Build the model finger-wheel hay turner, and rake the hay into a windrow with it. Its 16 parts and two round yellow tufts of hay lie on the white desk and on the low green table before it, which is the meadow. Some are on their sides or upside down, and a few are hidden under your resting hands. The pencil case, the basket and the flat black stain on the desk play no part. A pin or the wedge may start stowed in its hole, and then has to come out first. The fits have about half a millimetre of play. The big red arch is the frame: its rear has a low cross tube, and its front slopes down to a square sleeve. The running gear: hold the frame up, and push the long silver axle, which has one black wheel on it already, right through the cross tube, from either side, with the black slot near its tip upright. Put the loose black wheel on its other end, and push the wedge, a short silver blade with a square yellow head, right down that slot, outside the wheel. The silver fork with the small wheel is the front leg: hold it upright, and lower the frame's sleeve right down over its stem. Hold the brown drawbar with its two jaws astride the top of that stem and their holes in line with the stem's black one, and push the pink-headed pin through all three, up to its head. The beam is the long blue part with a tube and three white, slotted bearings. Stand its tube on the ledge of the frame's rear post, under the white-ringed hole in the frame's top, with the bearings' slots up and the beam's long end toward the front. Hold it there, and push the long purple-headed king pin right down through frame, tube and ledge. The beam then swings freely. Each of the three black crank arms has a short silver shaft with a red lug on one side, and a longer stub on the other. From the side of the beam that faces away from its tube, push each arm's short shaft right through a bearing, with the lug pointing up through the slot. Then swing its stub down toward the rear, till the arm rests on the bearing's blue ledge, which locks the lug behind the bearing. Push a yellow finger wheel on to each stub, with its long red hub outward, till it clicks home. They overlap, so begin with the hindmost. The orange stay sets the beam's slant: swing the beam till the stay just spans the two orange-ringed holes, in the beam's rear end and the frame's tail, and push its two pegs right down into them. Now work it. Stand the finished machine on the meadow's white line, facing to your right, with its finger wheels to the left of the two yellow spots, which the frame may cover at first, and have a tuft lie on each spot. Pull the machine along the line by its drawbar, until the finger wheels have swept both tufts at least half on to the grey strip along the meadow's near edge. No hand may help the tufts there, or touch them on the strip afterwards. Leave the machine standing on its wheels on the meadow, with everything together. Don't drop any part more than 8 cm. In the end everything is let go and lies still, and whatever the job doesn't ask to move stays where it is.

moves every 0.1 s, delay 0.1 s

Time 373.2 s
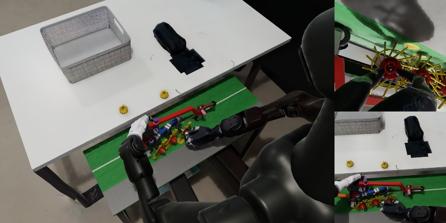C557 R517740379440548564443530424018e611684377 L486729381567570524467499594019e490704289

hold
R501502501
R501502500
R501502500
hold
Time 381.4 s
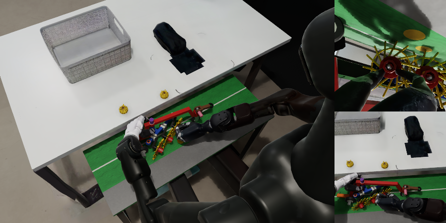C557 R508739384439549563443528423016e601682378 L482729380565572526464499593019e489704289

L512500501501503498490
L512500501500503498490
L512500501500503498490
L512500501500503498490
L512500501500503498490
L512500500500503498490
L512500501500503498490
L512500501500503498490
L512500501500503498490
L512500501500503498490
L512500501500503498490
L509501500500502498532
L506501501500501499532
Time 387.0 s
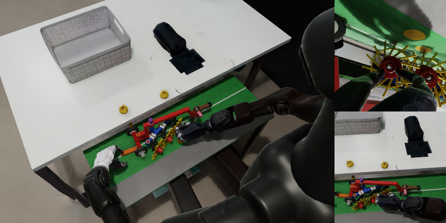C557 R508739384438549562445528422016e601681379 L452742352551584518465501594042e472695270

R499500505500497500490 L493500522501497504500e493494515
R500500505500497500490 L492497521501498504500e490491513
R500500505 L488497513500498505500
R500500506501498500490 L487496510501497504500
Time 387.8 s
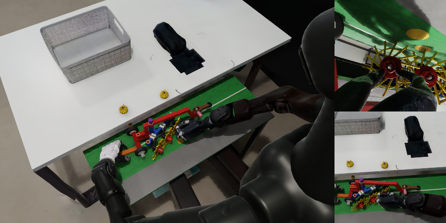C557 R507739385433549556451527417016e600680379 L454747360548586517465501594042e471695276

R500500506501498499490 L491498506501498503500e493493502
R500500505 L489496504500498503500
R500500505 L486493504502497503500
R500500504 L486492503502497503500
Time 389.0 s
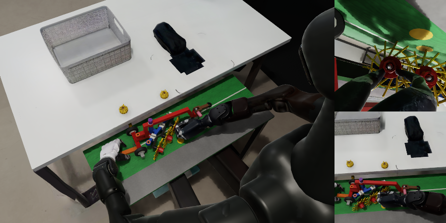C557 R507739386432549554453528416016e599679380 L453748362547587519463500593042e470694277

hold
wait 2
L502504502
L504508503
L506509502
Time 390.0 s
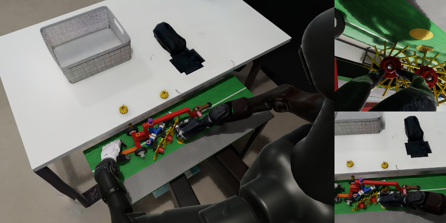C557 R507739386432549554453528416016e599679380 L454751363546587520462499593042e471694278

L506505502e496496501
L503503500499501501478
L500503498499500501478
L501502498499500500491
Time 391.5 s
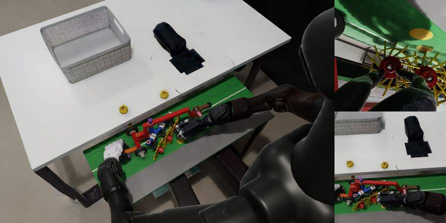C557 R507739386432549554453528416016e599679380 L456752364546587520463498593017e471694279

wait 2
L496498498
L493495496
L488490493
L485486493
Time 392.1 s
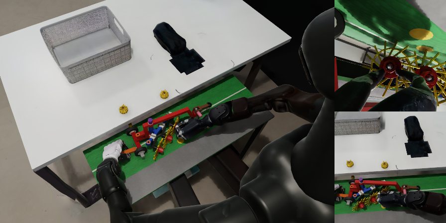C557 R507739386432549554453528416016e599679380 L454751363546587519463499593017e470693278

L484483492
L485482492
L491487496e489490494
L496495498e493493497
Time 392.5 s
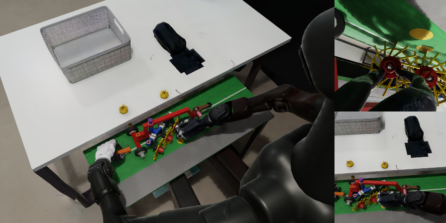C557 R507739386432549554453528416016e599679380 L449745360546587519463499593017e467690276

L498500499
hold
hold
L500498501
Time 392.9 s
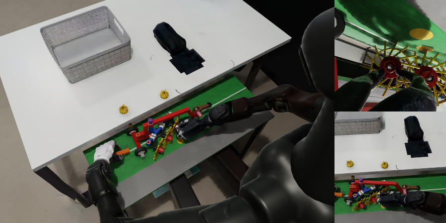C557 R507739386432549554453528416016e599679380 L448745359546587518463500593017e465689274

hold
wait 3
L503489494499502505490
L505478488499504510490
L505470481499507519490
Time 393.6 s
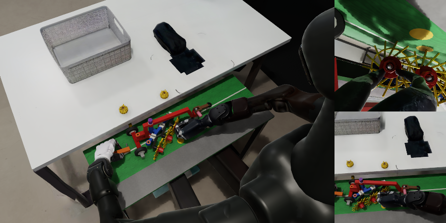C557 R506739386432549554453528416016e599679380 L449741359542589519465497594017e464688272

L505470475497508525490
L506474478497509527490
L505480481497510527490
L504487484497510526490
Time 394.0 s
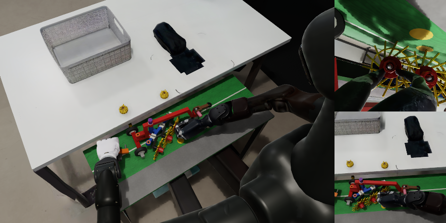C557 R506739386432549554453528416016e599679380 L450730352510598514477488597017e461683260

L503491486497509527490
L501495489497509527490e506504489
L501498491497509526490e509509491
L501503493497508524490
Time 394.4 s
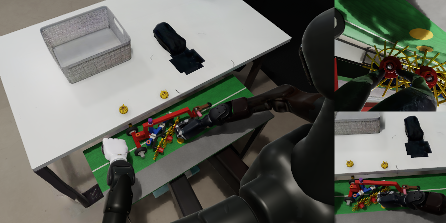C557 R506739386432549554453528416016e599679380 L448725348471595513495485599017e461682255

L501506494497509525490
L499511496496509526490
L497515499497508525490e517518497
L495522503497508525490e522524501
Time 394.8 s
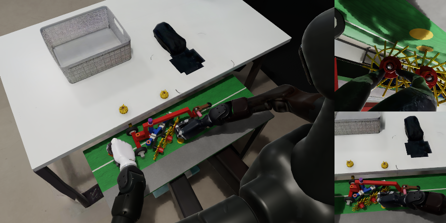C557 R506739386432549554453528416016e599679380 L447725347438577516513490599017e463685254

L494530504497508524490
L493534506497506520490
L492534507497504516490
L495528506498502509490e522521511
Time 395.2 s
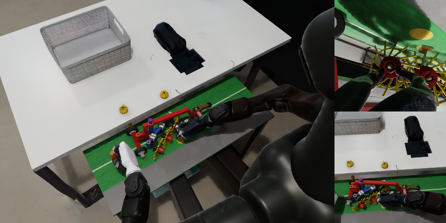C557 R506739386432549554453528416016e599679380 L444736350418554522525500597017e471692256

L497521505500501503490e522519507
L499512501
L499507497
L499501498
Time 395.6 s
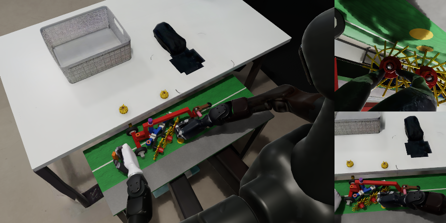C557 R506739386432549554453528416016e599679380 L444743352416550523527501596017e476698260

L498500499
hold
hold
hold
hold
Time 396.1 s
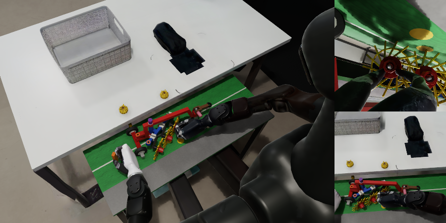C557 R506739386432549554453528416016e599679380 L443743352416549523527501596017e477698260

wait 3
L500502500
L500504500
L500506500499500500490
L501506501e511508502
L502504502e510507501
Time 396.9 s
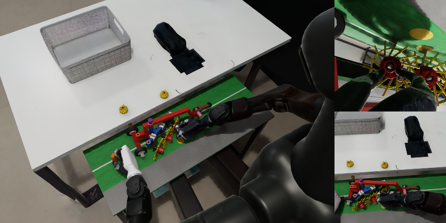C557 R506739386432549554453528416016e599679380 L442744351416549523527502596017e477699260

L502503500
L501502500
hold
L500500500500500499519
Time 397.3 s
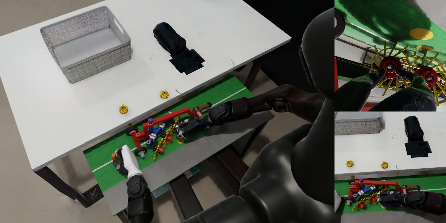C557 R506739386432549554453528416016e599679380 L443745352416549523527502596017e479700260

L501499500500500499519
L500500500500500500511
L500500500500500500505
hold
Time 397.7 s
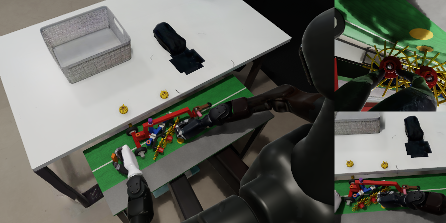C557 R506739386432549554453528416016e599679380 L443745352416549523527502596026e479700260

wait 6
L506497499
L511495497
L512494496
L507497497
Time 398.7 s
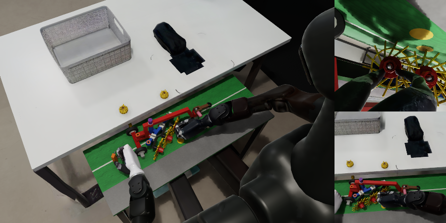C557 R506739386432549554453528416016e599679380 L445743352416550523527501596026e480700259

L505498497e509505495
L505497497e510505495
L508497497
L508497498
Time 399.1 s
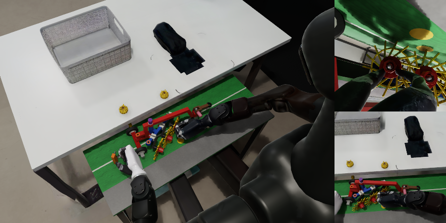C557 R506739386432549554453528416016e599679380 L447742350416549523527502596026e482701257

L507497498
L506497498
L503498499
hold
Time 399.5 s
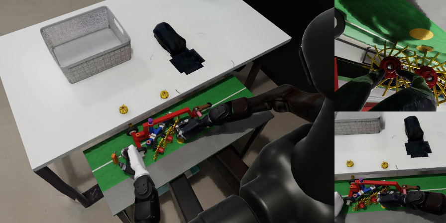C557 R506739386432549554453528416016e599679380 L450740350416549523527501596026e483701256

hold
hold
L499487499503496494500
L498474498506492489500
L496465498511489484500
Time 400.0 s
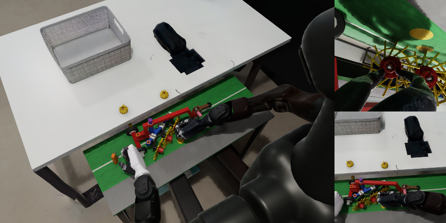C557 R506739386432549554453528416016e599679380 L450738350419554521524498597026e483701255

L494466495513487480500
L493472493514486479505
L493477493514485479505
L494483493514485479505
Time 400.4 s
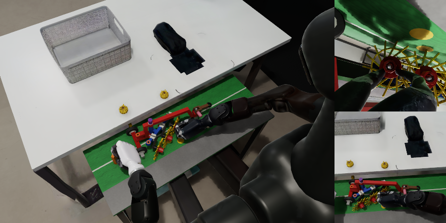C557 R506739386432549554453528416016e599679380 L448726347434573518502478597027e484702253

L494485495514486479500
L494489494513485478505
L493490494514485478500
L494493495514485478505e523513511
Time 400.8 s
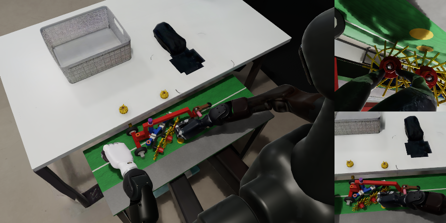C557 R506739386432549554453528416016e599679380 L446721345455587522473464589029e488704254

L493496494513485478500e526515515
L495499496514485477500
L495500496514485478500
L494503497514484478500
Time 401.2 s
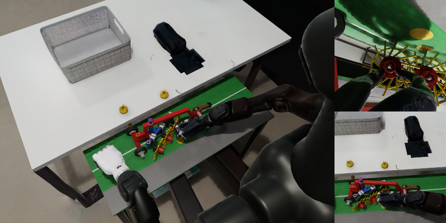C557 R506739386432549554453528416016e599679380 L444721342482593533441463571030e498709260

L494505498514484478500e526511527
L495508499514485478500e529511533
L497510502515485477500
L497516504514485477500
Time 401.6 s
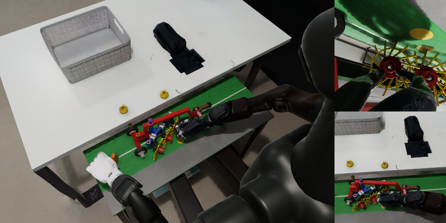C557 R506739386432549554453528416016e599679380 L442724341499589546420472553030e506712267

L496520504514485477500
L497528507513486478500e522502537
L497534509513486479500e522500541
L503530517510491485500
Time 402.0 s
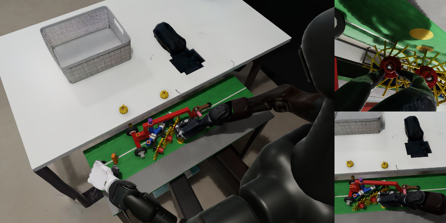C557 R506739386432549554453528416016e599679380 L440733341514577562405492531030e512713276

L505524520505496493500
L502511514502498498500
L501502506e503499509
L499498502
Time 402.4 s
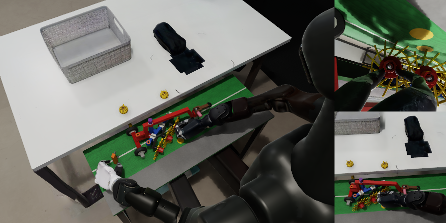C557 R506739386432549554453528416016e599679380 L442742346517572568403500525031e516713284

L499498502
L500499502
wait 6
L499503504
L500506507
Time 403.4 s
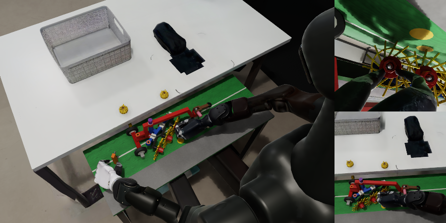C557 R506739386432549554453528416016e599679380 L442742347517571568403499524031e516712286

L500505506
L501505506
L500505506501501500500
L500505507e501498510
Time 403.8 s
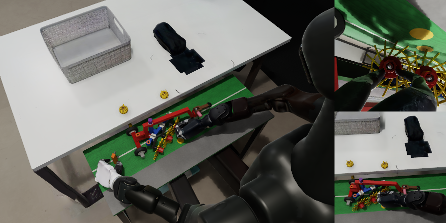C557 R506739386432549554453528416016e599679380 L442744349517571568403499525031e516712287

L499503504e502498510
L500502505
L501504505
L502505505
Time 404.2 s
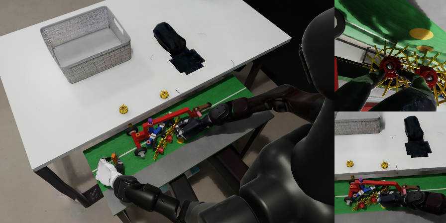C557 R506739386432549554453528416016e599679380 L442745351518571569403499525031e516712290

L501504503
L501502502500500500466
L500500501500500501466
L500500501500500501492
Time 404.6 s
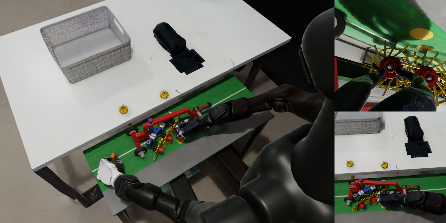C557 R506739386432549554453528416016e599679380 L442746352518571569403500525012e516711290

L500500500500500500492
L500500500500500500492
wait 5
L500493500
L500485500
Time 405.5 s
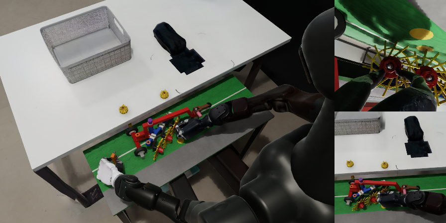C557 R506739386432549554453528416016e599679380 L442746352517571569403499525012e516711290

L499480500
L500479501
L500487502
L500495502
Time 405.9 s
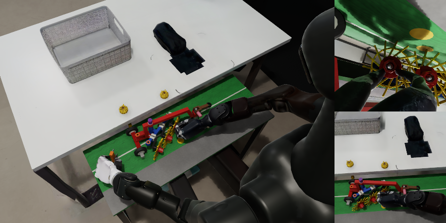C557 R506739386432549554453528416016e599679380 L442739352517571569403499525012e516711291

hold
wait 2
R499500503500497500490
R499500506500494500490
R499500506501496500490
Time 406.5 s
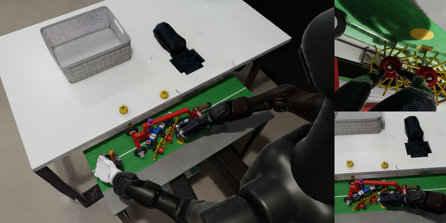C557 R506739387430549552456527414016e599679380 L442739352517571569403499525012e516711291

R499500504
hold
hold
hold
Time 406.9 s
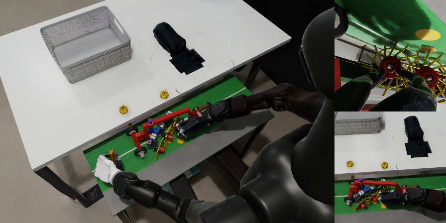C557 R506739388429549551458528414016e598678380 L442739352517571569403499525012e516711291

R500500498500501500490
R501500497500502500490
R500500497
R501500498
hold
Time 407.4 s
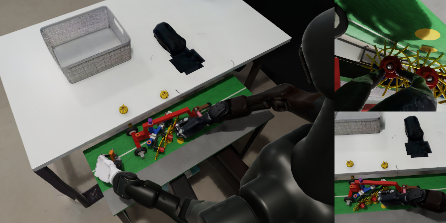C557 R506739388430549552456528415016e598678380 L442739352517571569403499525012e516711291

hold
R501500498499501500490
R501501498499502500490
R501501498
R501501498
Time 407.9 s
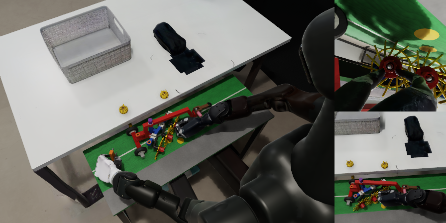C557 R506739388431549553455528415016e598679380 L442739352517571569403499525012e516711291

hold
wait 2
L503497502498505506492
L506495503496510511492
L509491505494514517492
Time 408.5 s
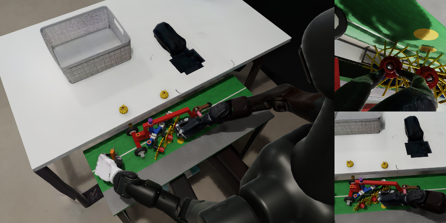C557 R507739387431549553454528415016e599679380 L443738354518572567405495530012e516711290

L509490503492516521492
L511487505492519522492
L512486505492519522492
L511486505492519522492
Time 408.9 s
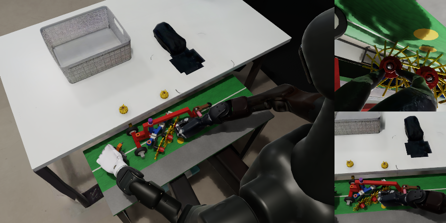C557 R507739387431549553454528415016e599679380 L448733357511583555419475553012e515712285

L512486506492519522492
L512485506492519523492e477499473
L512485507493519522492e471497470
L512488505492520523492
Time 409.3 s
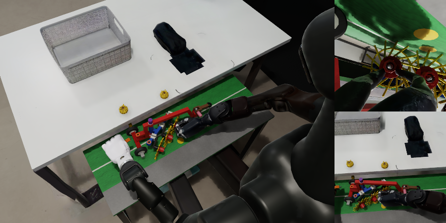C557 R507739387431549553454528415016e599679380 L454727361496590544451460577012e508712277

L512488505491520523492
L514487507492520522492
L513486508493520522492e460486482
L512487508493520522492e455482483
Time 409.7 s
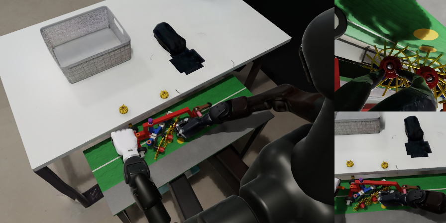C557 R507739387431549553454528415016e599679380 L459723363481591537482460590012e499710271

L510487507492520524492
L511488509492520523492
L515489511493520522492e461478501
L514492511493520522492e459474502
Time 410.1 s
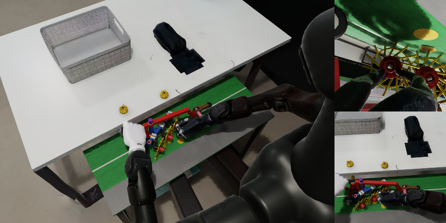C557 R507739387431549553454528415016e599679380 L464720366463586534518471594012e485704268

L511493509492520523492
L511498509493520522492
L513503510493521522492e471475511
L509512506494515515492e476479508
